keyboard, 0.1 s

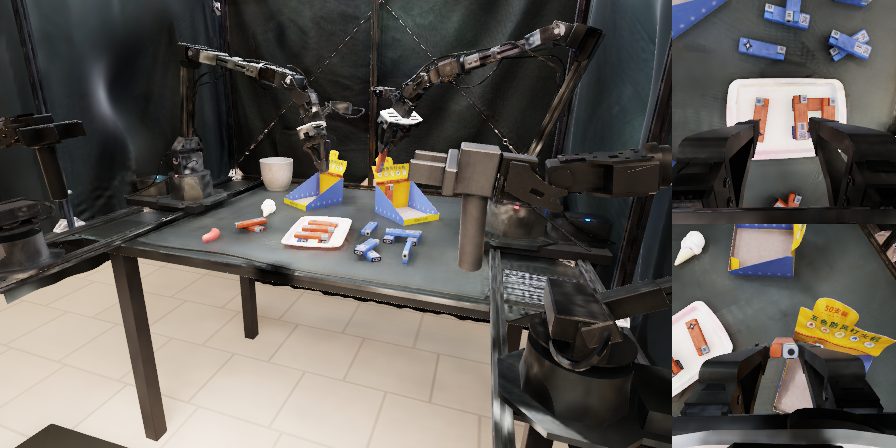R 139 151 1124, -41 83 38, 72 4 69, 25. L -30 183 994, 35 92 -18, -19 -12 -98, 42. Camera 350, 0 32 95, 100 0 0

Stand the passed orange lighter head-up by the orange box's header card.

R> d10 f6 w4 k1 e2 l1 x25 L> a1 f8 s4 i1 j2 x1
